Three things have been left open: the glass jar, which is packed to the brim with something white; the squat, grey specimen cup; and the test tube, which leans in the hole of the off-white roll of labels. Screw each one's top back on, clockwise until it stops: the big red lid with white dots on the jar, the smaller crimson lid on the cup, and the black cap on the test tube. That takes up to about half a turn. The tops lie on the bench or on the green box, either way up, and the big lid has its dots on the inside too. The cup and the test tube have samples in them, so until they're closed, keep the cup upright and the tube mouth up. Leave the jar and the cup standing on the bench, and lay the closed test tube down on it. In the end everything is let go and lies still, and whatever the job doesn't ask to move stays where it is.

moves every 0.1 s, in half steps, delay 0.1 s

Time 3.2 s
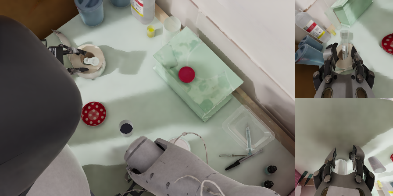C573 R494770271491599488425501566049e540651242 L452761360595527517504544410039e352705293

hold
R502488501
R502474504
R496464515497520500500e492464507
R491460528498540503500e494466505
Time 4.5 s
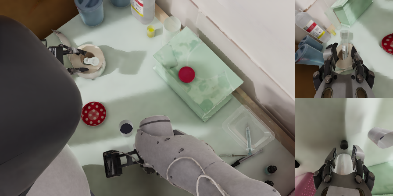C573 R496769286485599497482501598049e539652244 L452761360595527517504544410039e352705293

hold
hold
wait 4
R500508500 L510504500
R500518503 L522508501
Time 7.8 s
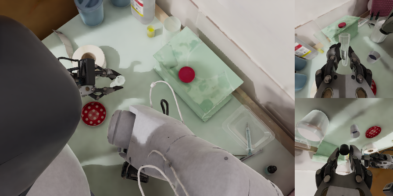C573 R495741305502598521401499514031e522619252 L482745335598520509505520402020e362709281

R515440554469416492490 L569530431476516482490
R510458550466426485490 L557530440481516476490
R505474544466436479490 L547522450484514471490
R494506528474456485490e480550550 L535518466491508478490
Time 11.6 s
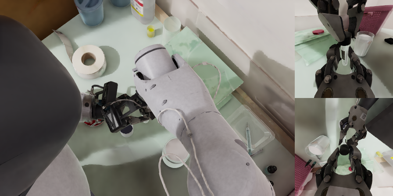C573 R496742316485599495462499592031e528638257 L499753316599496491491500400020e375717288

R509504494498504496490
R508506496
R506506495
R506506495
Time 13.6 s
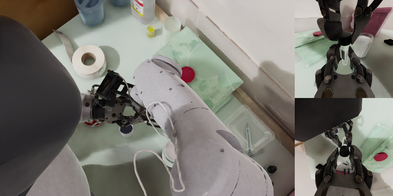C573 R495742316486599508555501584034e523627257 L500751316599494491491500400020e376717288

R504500495498596499500e532522481 L498510499
R501498496498594499500e537536480 L497510500
R496500499500570503500 L497510500
R494500501500542503500 L497508500
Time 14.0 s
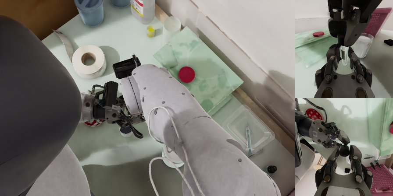C573 R495742316496599514596500529033e526630255 L500751315599494491491500400020e376717288

R496500499500520503500 L497508500
R496500499 L497506500
R496498499 L497504500
R497498500 L497504500
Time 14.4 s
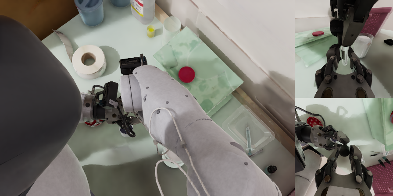C573 R495742316497599515599501516034e528632254 L500752315599495491491500400020e376717288

L499504502
hold
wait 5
L501494498
L501494498
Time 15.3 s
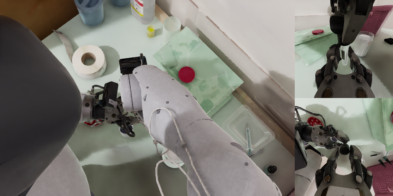C573 R494742316497599515599501516033e528632254 L500753316599496491491500400020e376717288

R500500500500514500490 L501494498
R500500500500530500490 L501494498
R500502500500540500468 L501496498
R500502500500546500468
R500502500500528500469
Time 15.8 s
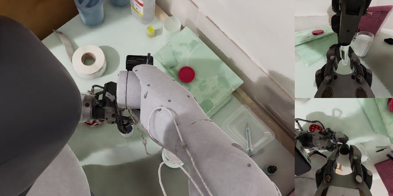C573 R494741317500599515600501492032e529634254 L500752315599496491491500400020e376717288

R500504500500508500490e508514496
R501504498500502500515
R501502498500500500515
R501502498500500500512
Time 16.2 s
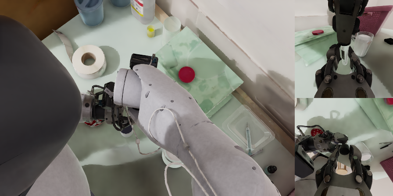C573 R494741317501599515599501485037e530636254 L500752315599495491491500400020e376717288

R503502500
R504502501
R504502501
R504502501
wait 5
R500500500500500500460
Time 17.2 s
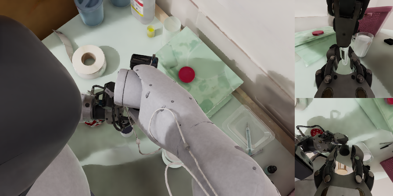C573 R494742317501599515599501485044e530636254 L500752315599495491491500400020e376717288

R500500497500500500460
R500500497500502500468
R500500497500504500468
R500500497500518500468
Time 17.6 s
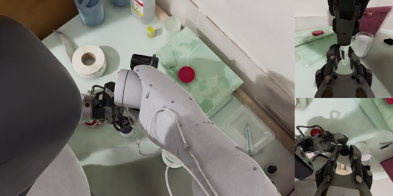C573 R495742317501599515599501484032e530637254 L500752315599495491491500400020e376717288

R500500497500532500490
R500500497500546500490
R498500499500556500490e511534498
R497500498499542502490e500514503
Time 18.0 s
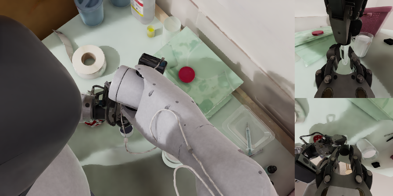C573 R495742317507599514591500458032e532640253 L500752315599495490490500400020e376717288

R496500499499522502490
R496500499500508500490
R496500499
R497500498
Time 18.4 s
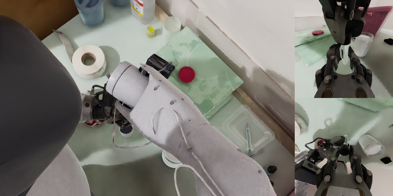C573 R495742317508599513583501444032e532642254 L500752315599495491491500400020e376717288

R497500498
R497500498
R497500498
R497500498
R497500498
R497500498
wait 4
R497500500499500502514
R497500500499500502514
R497496500500500500511
R506492505e482462507
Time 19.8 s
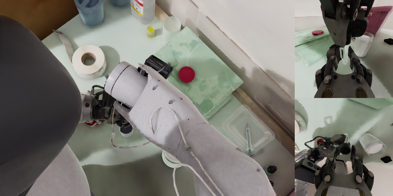C573 R494742316507599512583501444044e531641254 L500752315599495491491500400020e375717288

R506470505e478440503 L492502504500500503490
R515450506501496496500 L483504510501500506490
R510458503502462497500 L466510519501500516490
R510474500501428496500 L454512528500498523490
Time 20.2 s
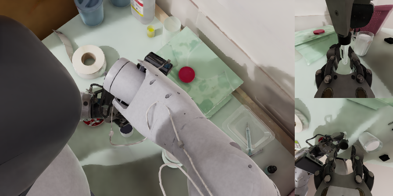C573 R493736316506599513587502450044e528632254 L498753317600499491491500400020e374716288

R511492488499410492500e470442497 L435510551501496536490
R510500487500402490500 L420512570501496548490
R503512480497398490517 L407504585503492552490
R500520480496398492517 L400502588505490554490e444474521
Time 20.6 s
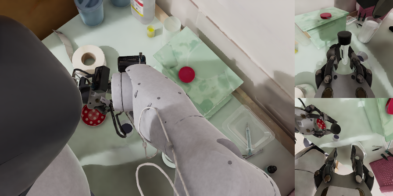C573 R492735313499599514599499517048e523622254 L484756328596529493494497400020e365712286

R488534479494404491510e498518516 L392504579503488552490e435470537
R479546482493408490500e498534526 L384510566502490554490
R450570487486432495500 L378516546501490556490
R441588499486456495500 L378518534501490558490e449464529
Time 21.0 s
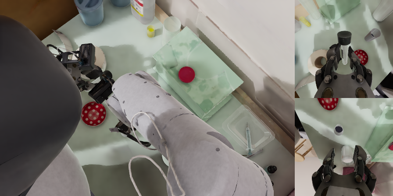C573 R489743308497600507564497576061e520625258 L460759343576564501504497400020e356707290

R456586502489478494500 L384528508499492564490e457472535
R476578505492494497500e500588530 L390536490499496569490
R495550506e522572507 L417544478497498565490
R495528504 L441548476496500559490
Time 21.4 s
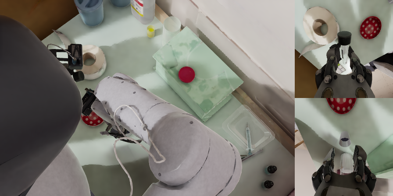C573 R482758308500600499552501586061e515638268 L435766344536593504512499401020e350704297

R504508508 L472548484496502539490e515512564
R506502509 L492546494498502523490e508504563
R508500509e516516492 L494536501500504513490
R507500508e520518490 L500524500
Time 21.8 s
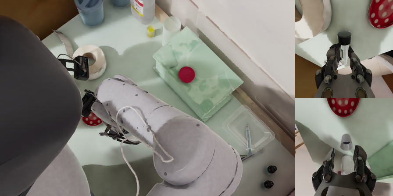C573 R481761308499600499552502586061e517642268 L429775342511599501512500401020e353706306

R504500508 L500512500e491492518
R507498508 Le491490518
R506500505 L499502502500502500527
R505500504 L499502502500500500527
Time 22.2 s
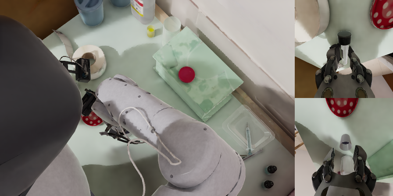C573 R481761308498600499552501585061e519644267 L429777342510599502511500401022e352705309

R503500502 L499500502500500500522
L500500500500500500505e492490517
Le492490517
hold
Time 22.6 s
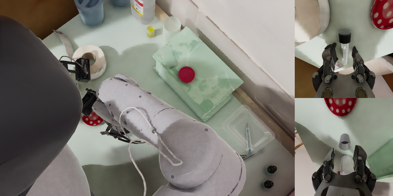C573 R481761309499600499553501585061e519645266 L429777342510599502512500401045e352705310

hold
hold
hold
hold
hold
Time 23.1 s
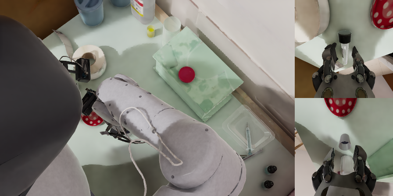C573 R481761309499600500553501585061e519645266 L429777342511599502511500401045e351704311

hold
hold
R502508501
R504516505
R502526501
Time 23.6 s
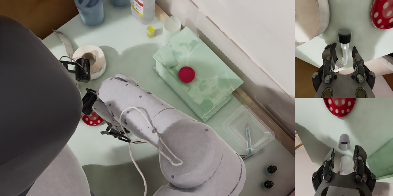C573 R482761309499600500553501585061e519646266 L429777342511599502511500401045e351704311

R498530499e507536498
R498520496500498500460e512530494
R495508496500502503460
R497500498499500502460
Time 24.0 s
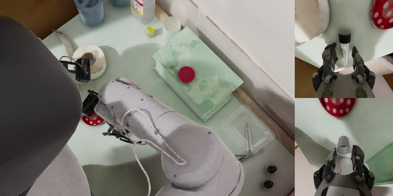C573 R482766310499600500553500585045e520650266 L429777342511599502511500401045e351704311

R497500498499500502460
R497500498499500502460
R497500498500500500460
hold
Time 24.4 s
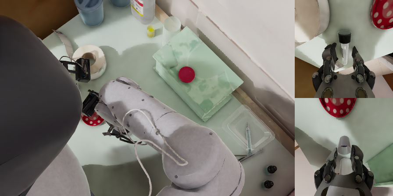C573 R482766309499600500553501585042e520651266 L429777342511599502511500401045e351704311

hold
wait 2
R498492499 L500494500
R500484500 L499490502
R505468504500492500490 L502468501502500494500e476474525
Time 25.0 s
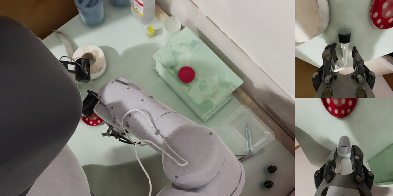C573 R481765309499600500553501585042e521650266 L429777342511599501511500401045e351703312

R509454502500484500490 L503450500501500488500e464460528
R526450505501466498490e522470477 L527448490505504464500
R542452507501450498490e527472470 L555456483507502438500
R556446512503448500490 L568462466506502432517
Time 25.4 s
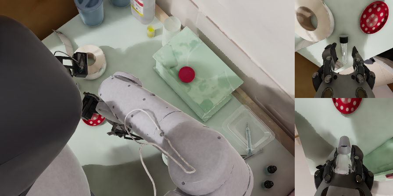C573 R484757309498600499534502594042e523644263 L436767341533594504510500401045e344697312

R564438518503446500490 L579462457506504435517
R567436520501458498490 L594462448503506440510
R562436524501470498490 L599466444500506443500
R550446523503482500490 L604468440501504441500
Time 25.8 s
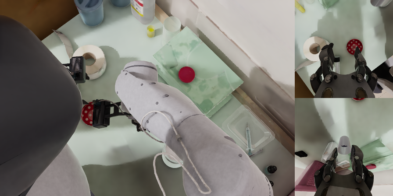C573 R496745311499600498498502600042e527637257 L456758333574567505507501400061e340694299

R541454518503490500490 L607468440503504442500
R529470511503494500490 L604470440501502441500
R519480512 L605470443501498436500
R509490504e484470505 L595478449501496436500
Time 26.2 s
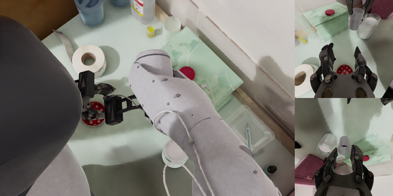C573 R502738313499600499490501599042e529634254 L478750322596527505505501400061e349702294

R506494505e476464509 L588482456502496437500
R510496503 L570492473503494452500
R508498503 L559500484502496467500
R505500504 L539500494502498484500
